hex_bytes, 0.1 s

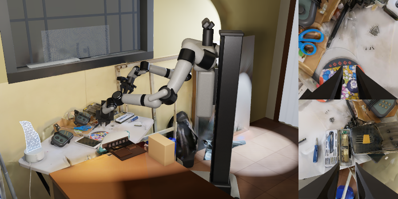R -170 721 2047, -36 82 -45, -79 0 62, 29. L -271 800 1765, -18 87 45, 98 12 17, 23. Camera 856, 0 34 94, 100 0 0

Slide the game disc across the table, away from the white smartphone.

800800800800800800AA87E876881185F8366B7BD2
